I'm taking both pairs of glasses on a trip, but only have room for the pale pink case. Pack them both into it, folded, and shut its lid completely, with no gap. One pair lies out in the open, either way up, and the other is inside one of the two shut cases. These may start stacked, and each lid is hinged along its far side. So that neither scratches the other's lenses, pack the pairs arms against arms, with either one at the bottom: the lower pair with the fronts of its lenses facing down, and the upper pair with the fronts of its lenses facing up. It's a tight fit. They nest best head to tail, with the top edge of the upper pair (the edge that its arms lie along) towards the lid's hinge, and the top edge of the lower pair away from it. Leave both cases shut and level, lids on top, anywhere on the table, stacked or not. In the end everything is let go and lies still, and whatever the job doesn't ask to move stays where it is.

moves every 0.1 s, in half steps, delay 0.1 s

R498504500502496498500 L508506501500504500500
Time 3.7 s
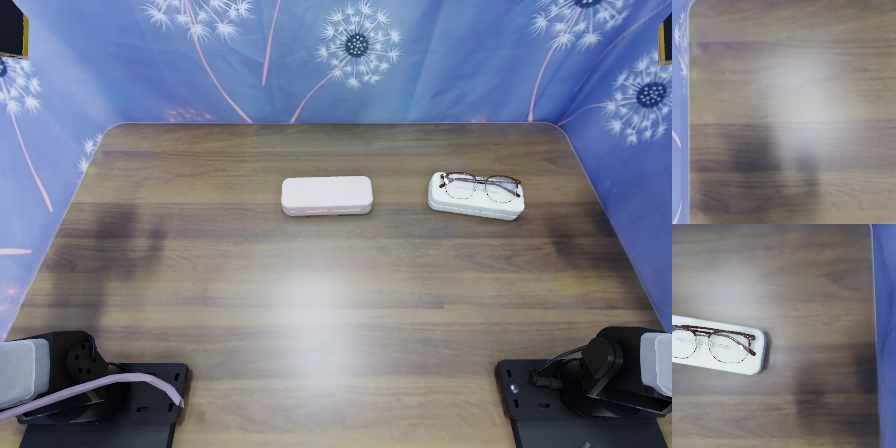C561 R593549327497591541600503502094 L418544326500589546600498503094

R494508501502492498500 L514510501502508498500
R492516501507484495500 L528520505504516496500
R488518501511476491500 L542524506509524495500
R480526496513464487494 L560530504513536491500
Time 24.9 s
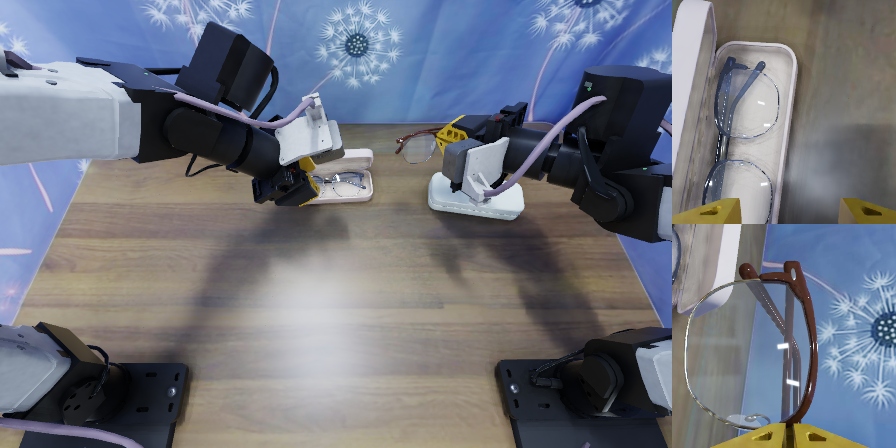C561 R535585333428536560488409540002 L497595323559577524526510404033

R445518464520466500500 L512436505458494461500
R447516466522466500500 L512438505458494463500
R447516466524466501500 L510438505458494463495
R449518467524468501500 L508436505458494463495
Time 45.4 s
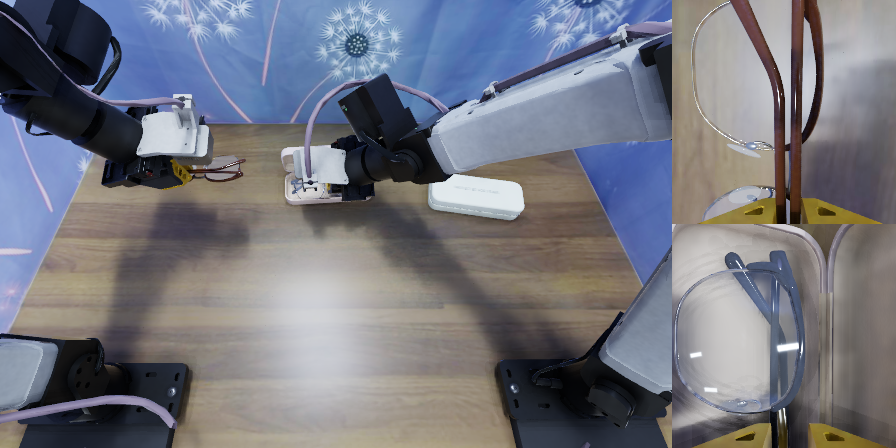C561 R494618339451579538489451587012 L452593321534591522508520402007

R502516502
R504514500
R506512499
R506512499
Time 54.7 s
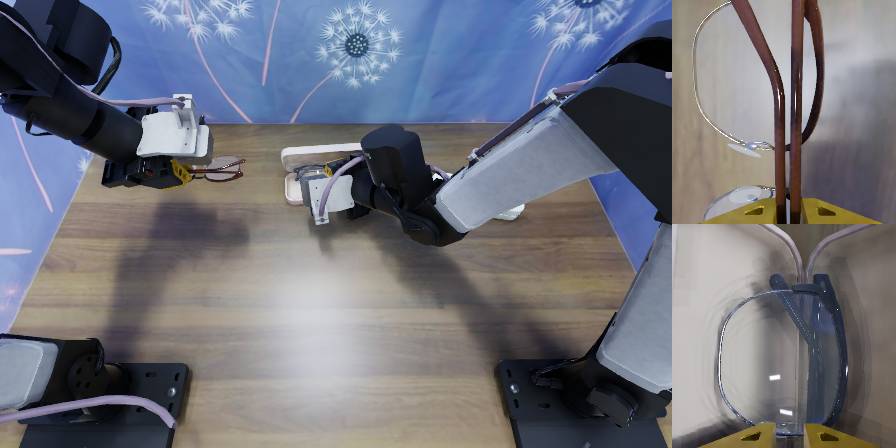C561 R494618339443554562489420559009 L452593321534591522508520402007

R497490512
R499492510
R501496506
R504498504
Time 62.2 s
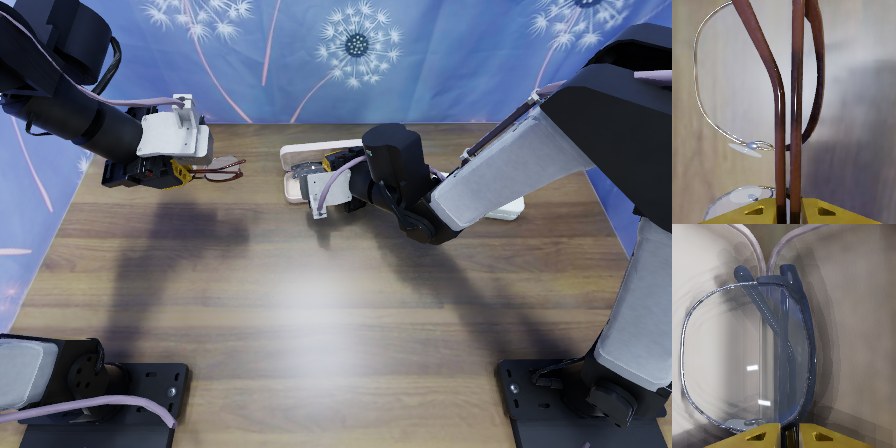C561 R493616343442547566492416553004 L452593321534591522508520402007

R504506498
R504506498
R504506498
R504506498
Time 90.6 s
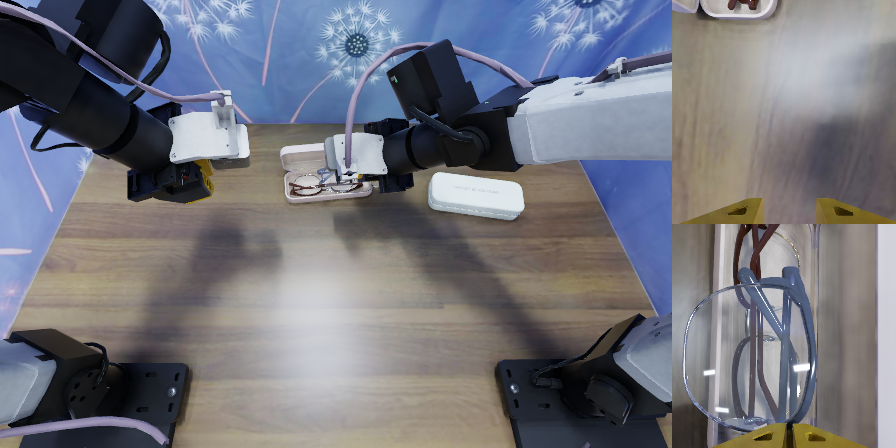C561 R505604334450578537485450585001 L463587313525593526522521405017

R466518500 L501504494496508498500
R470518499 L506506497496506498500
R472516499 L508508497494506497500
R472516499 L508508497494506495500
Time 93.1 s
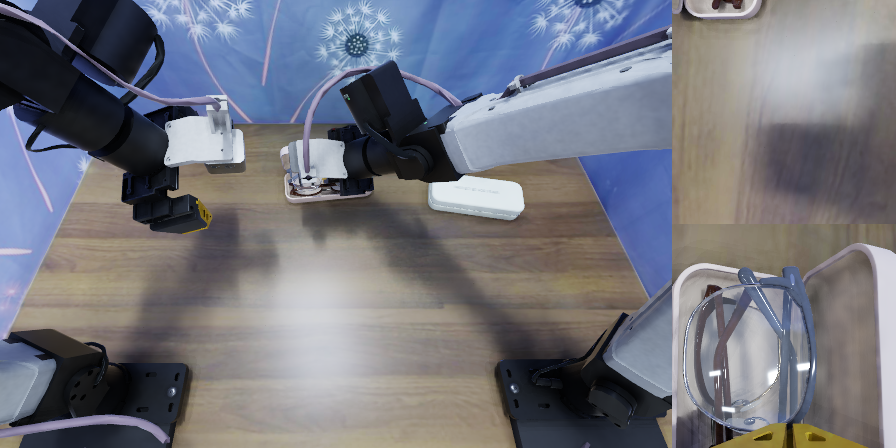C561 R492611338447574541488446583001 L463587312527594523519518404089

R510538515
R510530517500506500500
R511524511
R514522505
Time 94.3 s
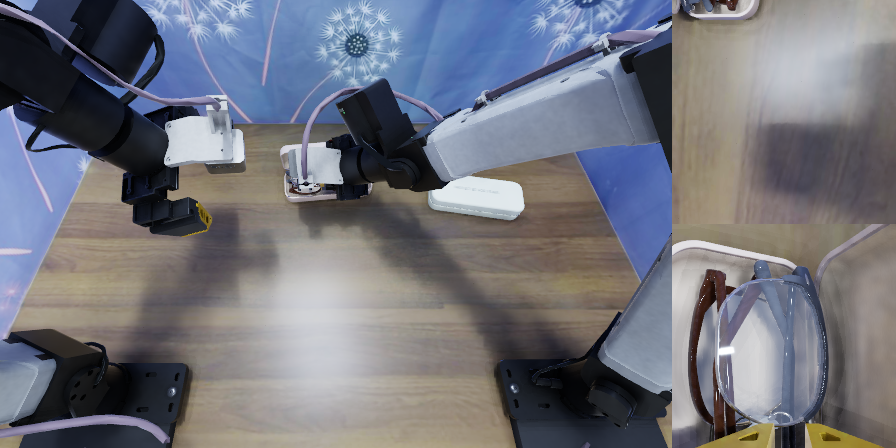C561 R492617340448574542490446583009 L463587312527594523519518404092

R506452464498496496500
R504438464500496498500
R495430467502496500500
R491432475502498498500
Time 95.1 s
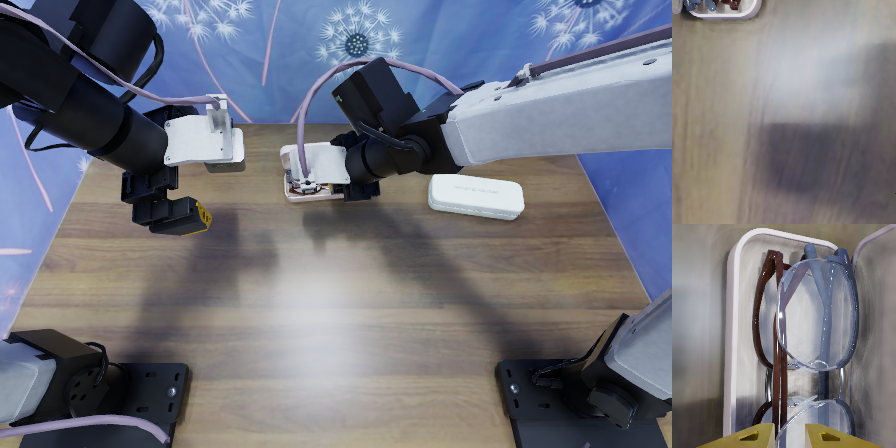C561 R496611333458583536485455588009 L463587312527593524519519404092

R486440499506506501495
R488442497506504501495
R486438499506506501500
R484440498506504505500
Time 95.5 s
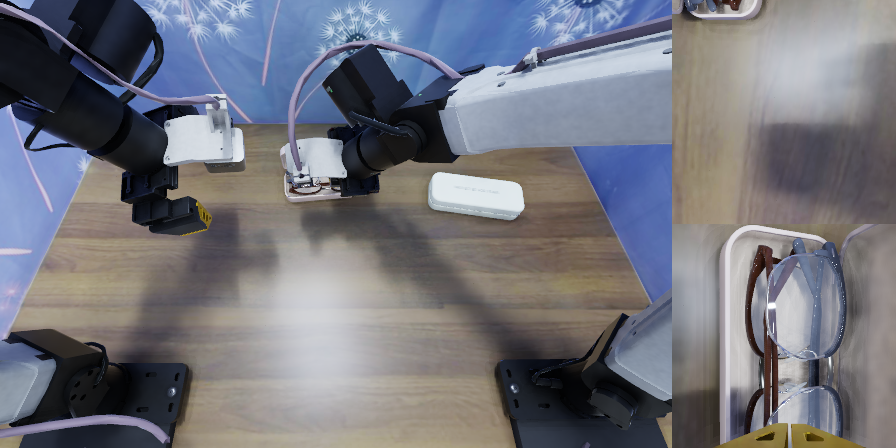C561 R496608333463586536486456589000 L463587312527593524519519404092

R484446498507502507500
R486454497507500507500
R486458495507498507500
R486458495505498507500
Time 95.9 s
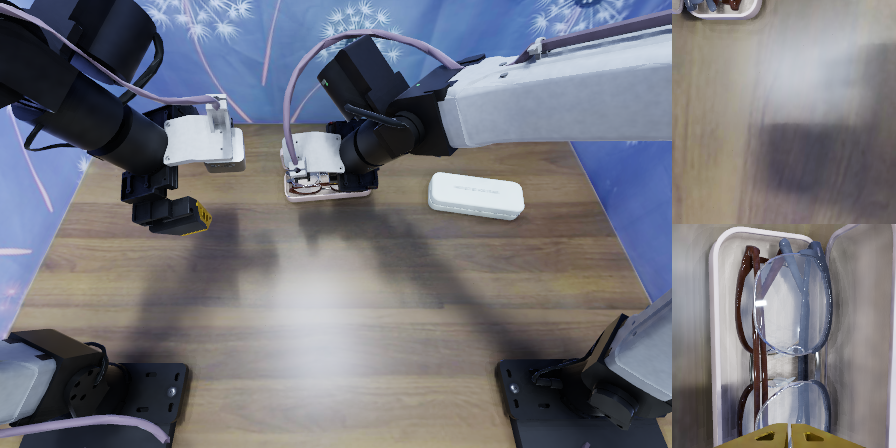C561 R496606334465586537487456589000 L463587312527593524519519404092

R485458492505498507500
R486462497505498507500
R492476499504498504500
R498492500
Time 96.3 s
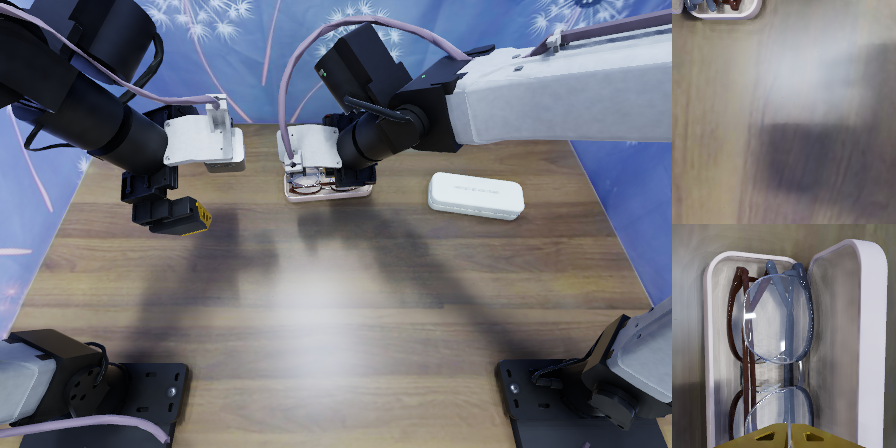C561 R494601334462584539488453588000 L463587312527593524519519404092

hold
hold
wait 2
R501502512500502500500
R501502526
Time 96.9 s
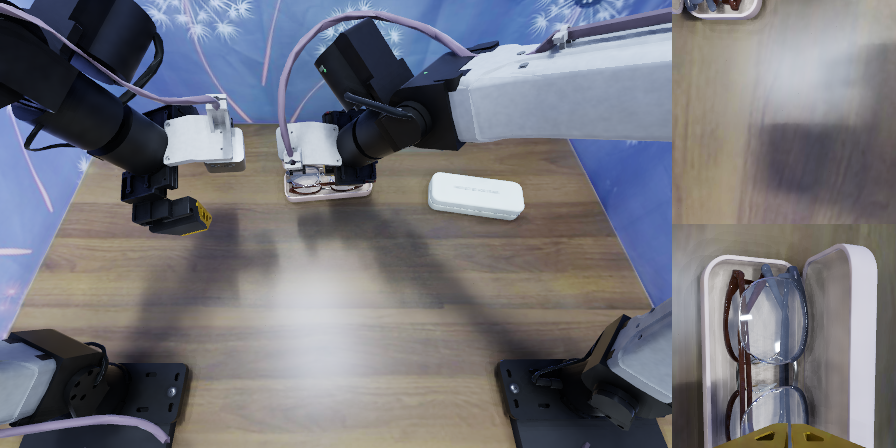C561 R494600334462584540488453588000 L463587312527593524519519404092

R499502552
R495510570
R497522586496502496500
R499526588494500495500
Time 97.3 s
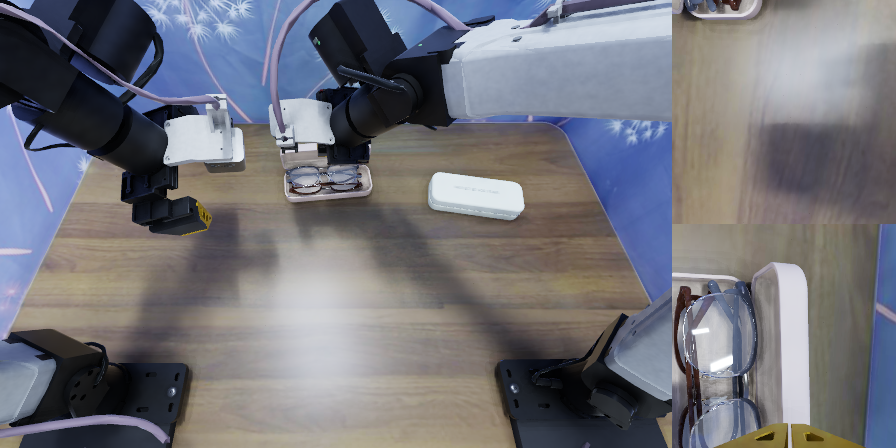C561 R492596341461582542491451587000 L463587312527593524519519404092

R496524580494498495500
R497542570494496497500
R496562562494496497500
R500580522494494497500
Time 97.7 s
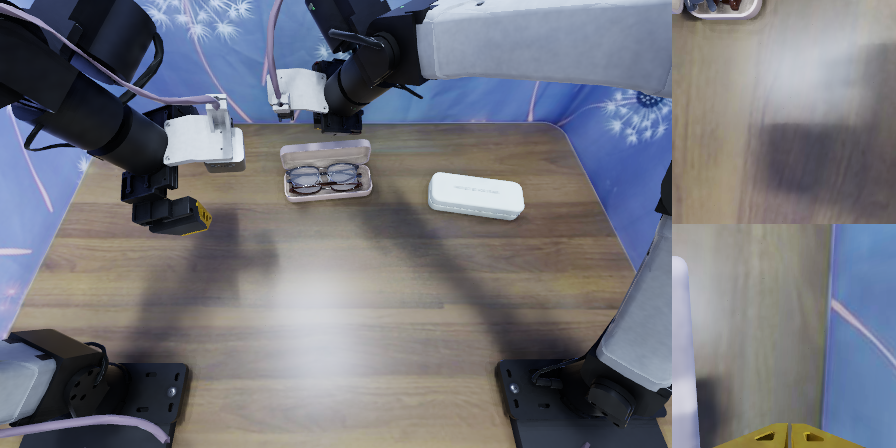C561 R490597354462582543492451587000 L463587312527593524519519404092

R501580488494494497500
R509568457492494495500
R518562444491496493500
R512540447492496497500
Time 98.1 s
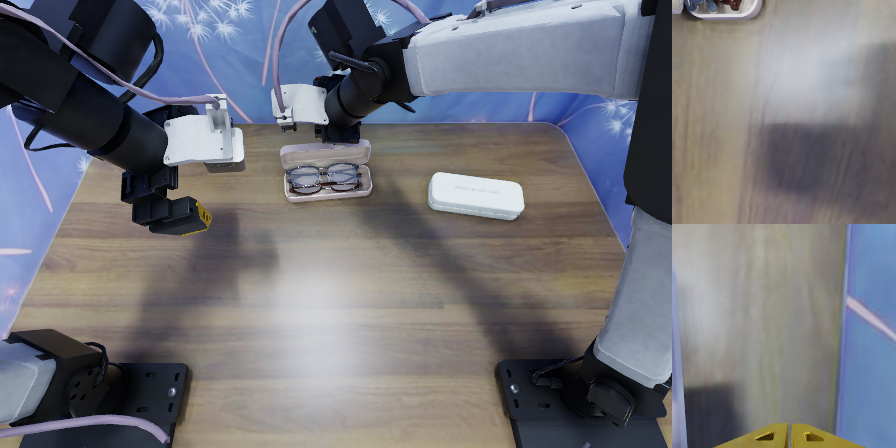C561 R490605355462582542491451587000 L463587312527593524519519404092

R509524451
R508522461
R508524465
R509522473
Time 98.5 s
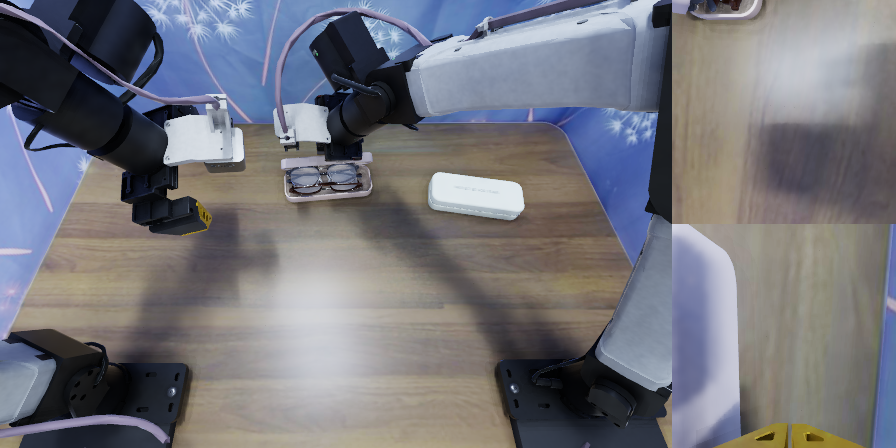C561 R491608349462583541489452587000 L463587312527593524519519404092

R511522475
R511520475
R511522473
R511522473
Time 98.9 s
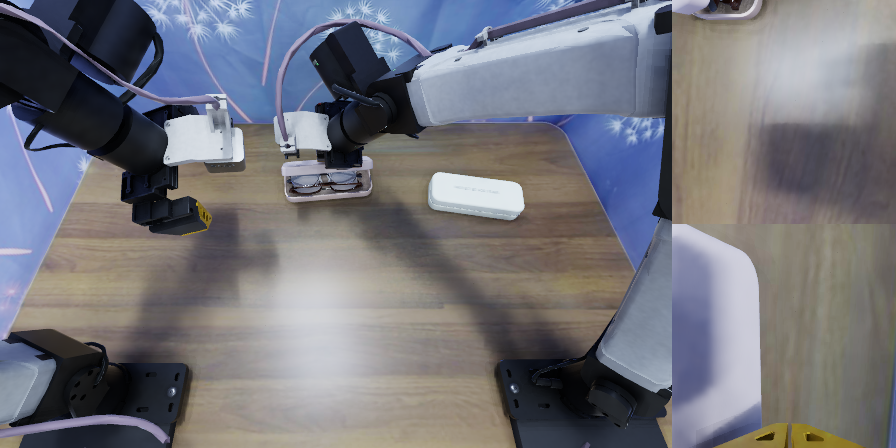C561 R491609347461583540489453587000 L463587312527593524519519404092

R510520479
R510516485
R509512487
R509512487
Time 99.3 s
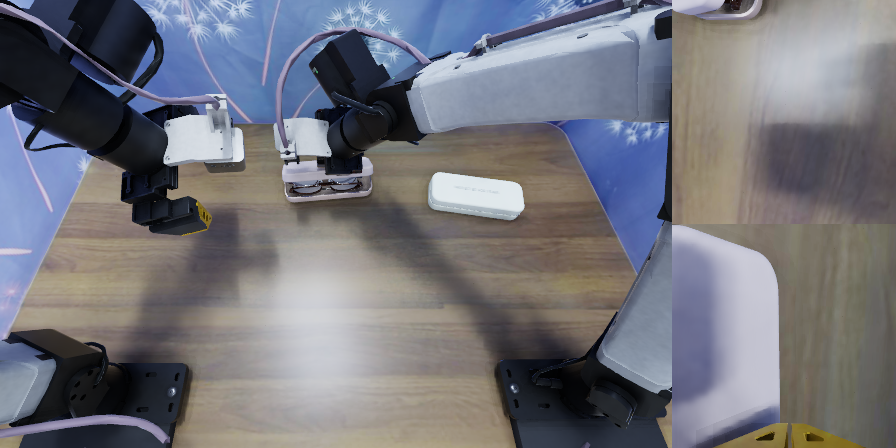C561 R491610345461583540489453588000 L463587312527593524519519404092

R509510491
R506508497
R504504498
hold
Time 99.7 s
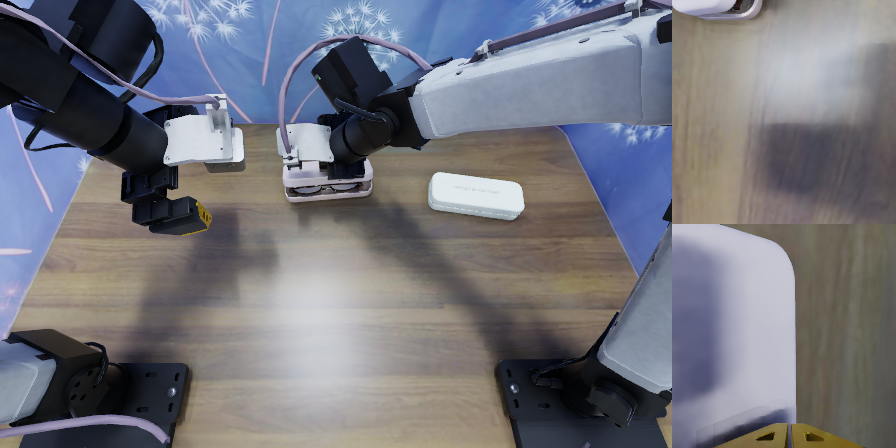C561 R492611344462584539489454588000 L463587312527593524519519404092

hold
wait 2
R501504492
R502510484
R502518478
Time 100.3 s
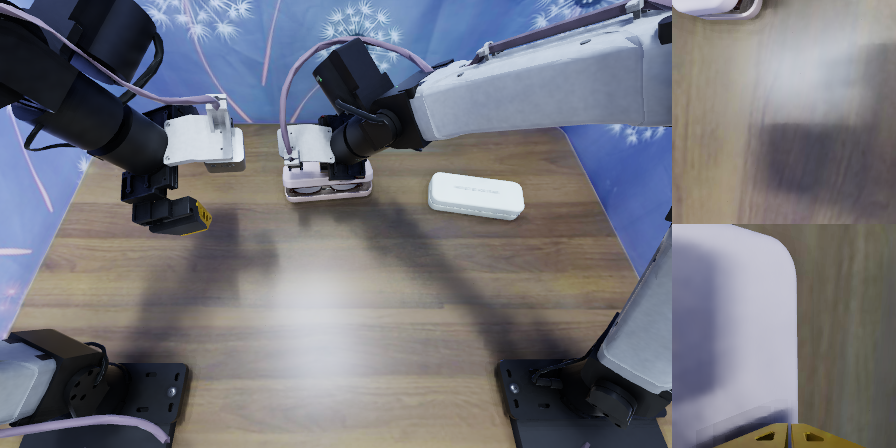C561 R492612343462584540489454588000 L463587312527593524519519404092

R501524476
R502528480
R502528482
R501520488
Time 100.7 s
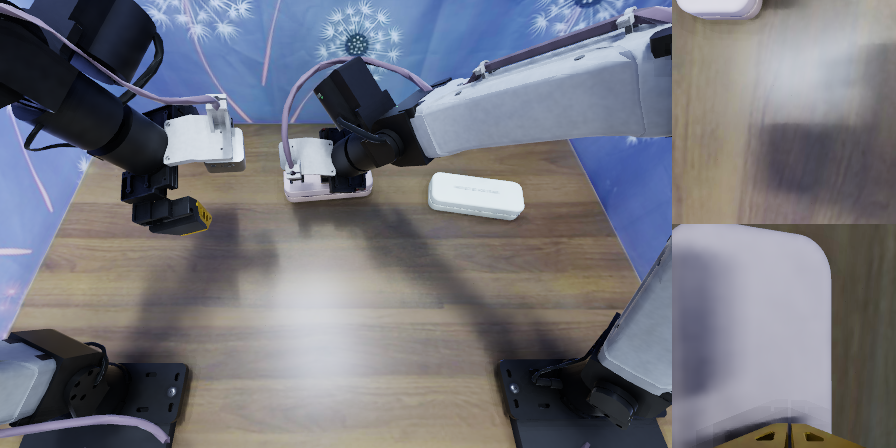C561 R492615340461583540490453588000 L463587312527593524519519404092

R503518490
R503508486
R504498482
R509476475496498498510
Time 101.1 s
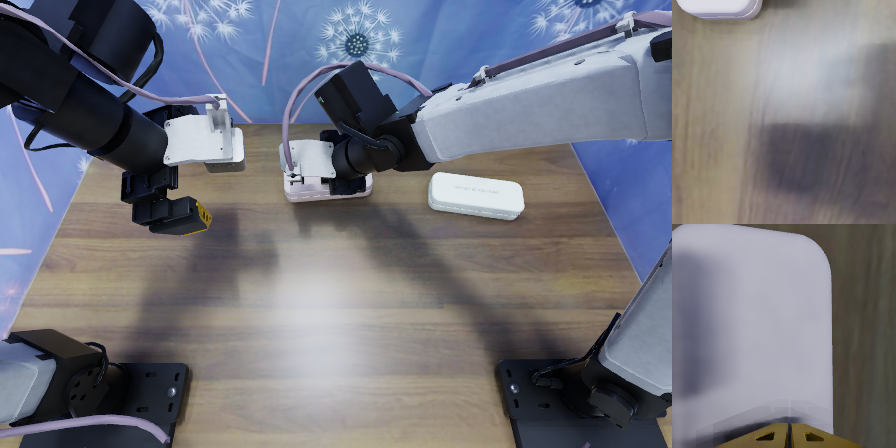C561 R492615340462583541490452587000 L463587312527593524519519404092

R511452471498498500510
R527424471499498506539
R541408470499496510534
R549406469497494510540
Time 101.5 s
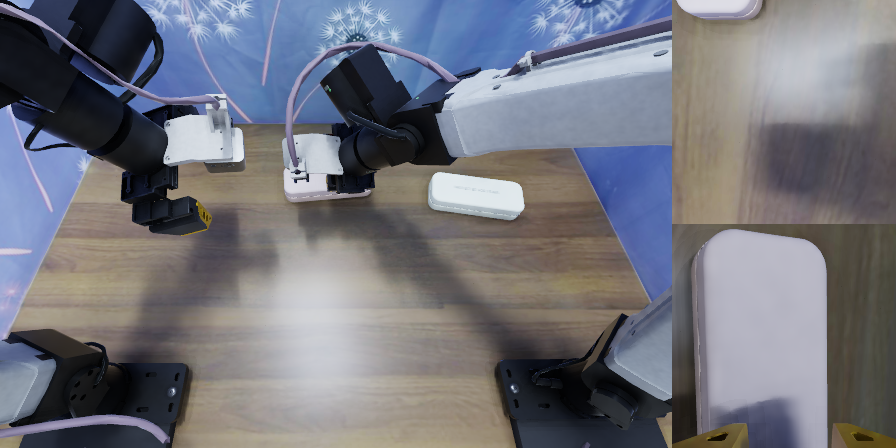C561 R496605335461583541490452587036 L463587312527593524519519404092

R547408469497492512534
R543430476497492510537
R532448479495490508522
R518482486494490503508
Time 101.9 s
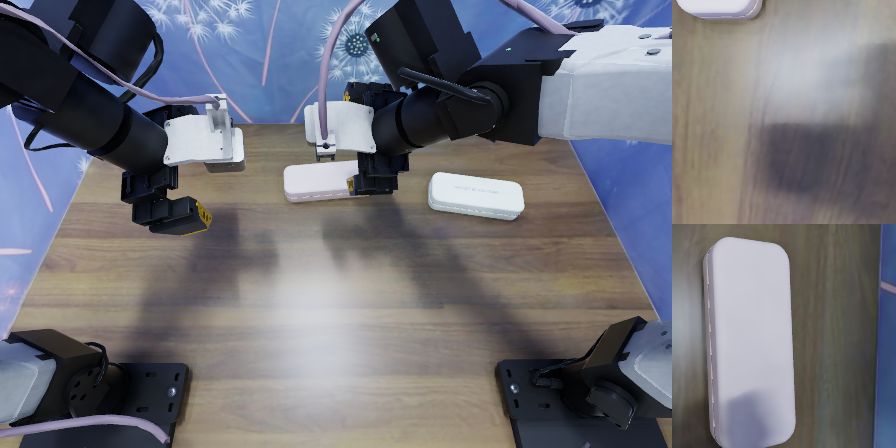C561 R503588330455579541492451587090 L463587312527593524519519404092

R507500495494492501500
R502508498494494499500
R504510500496496500500
R504510500
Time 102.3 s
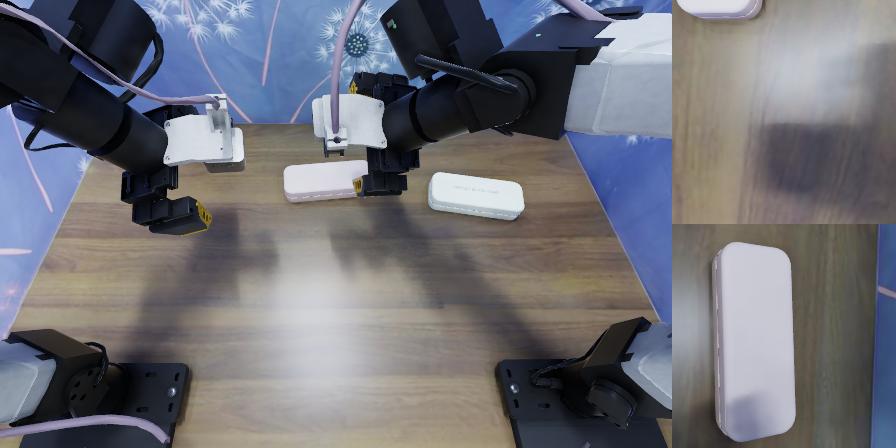C561 R504586328453579539491452587094 L463587312527593524519519404092

R504510500
R504508500
R502508500
R500508500
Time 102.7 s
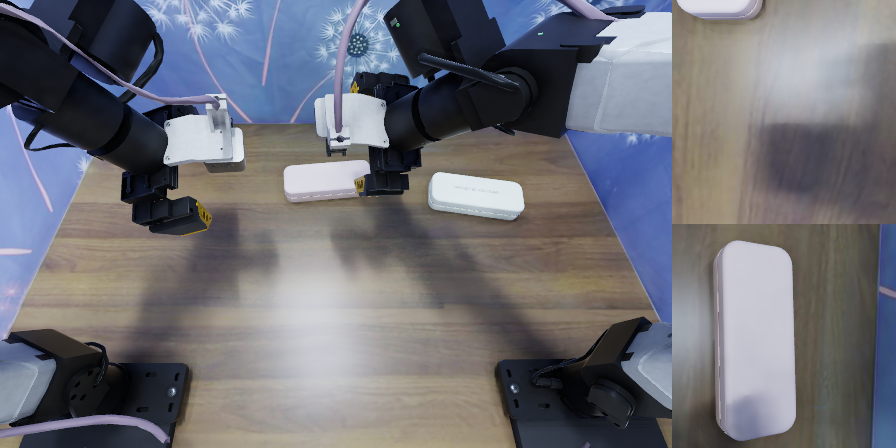C561 R505586329453579539490452587094 L463587312527593524519519404092

R500508500
R500508500
R502508500
R502508500
R500506500
R500506500
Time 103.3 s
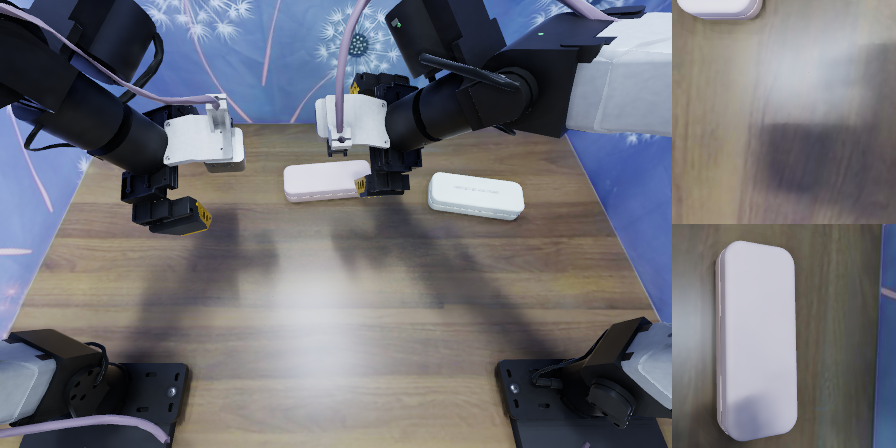C561 R505586328452579538490452587094 L463587312527593524519519404092

hold
hold
hold
hold
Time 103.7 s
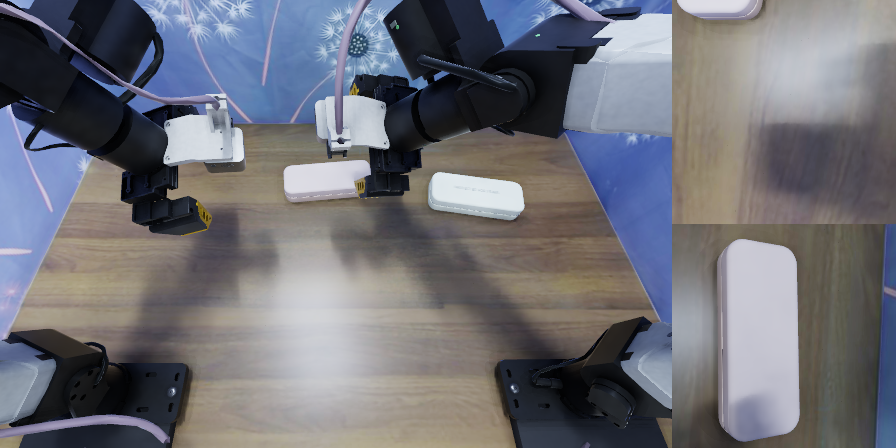C561 R505587328453580538490453587094 L463587312527593524519519404092

hold
hold
hold
hold
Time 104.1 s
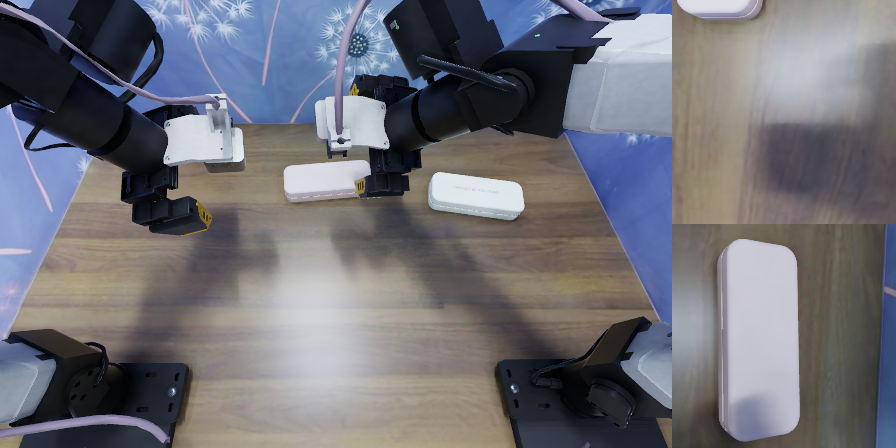C561 R505587328453580538490453587094 L463587312527593524519519404092

hold
hold
hold
hold
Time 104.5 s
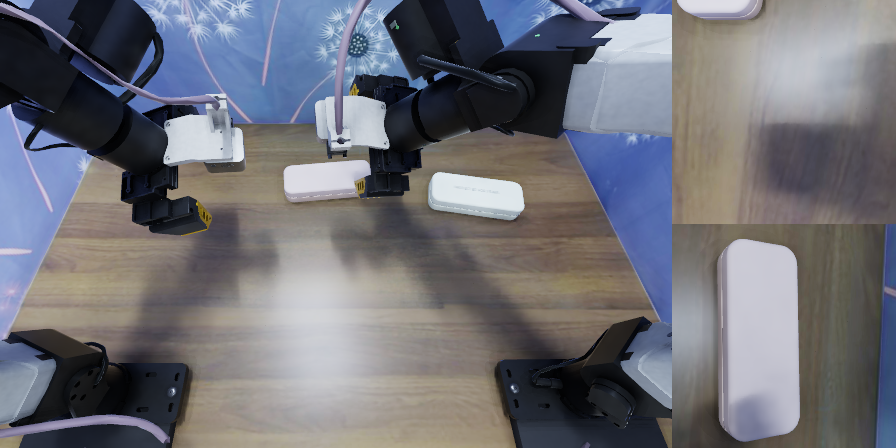C561 R505587328453580538490453587094 L463587312527593524519519404092

hold
hold
hold
hold
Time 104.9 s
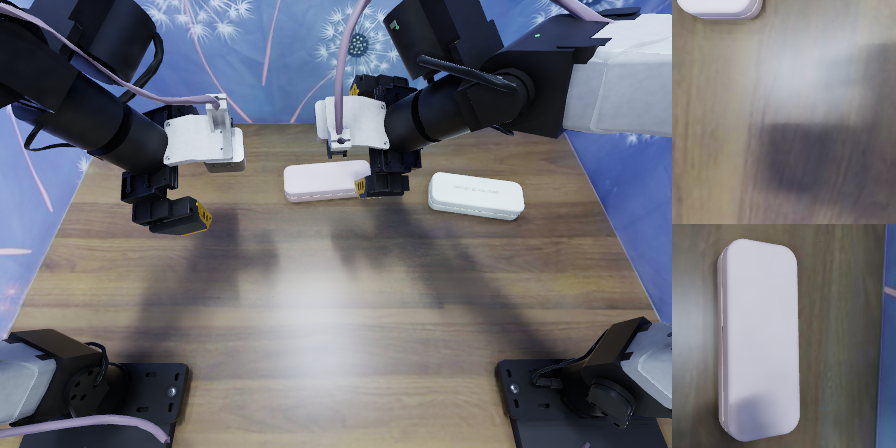C561 R505587328453580538490453587094 L463587312527593524519519404092

done
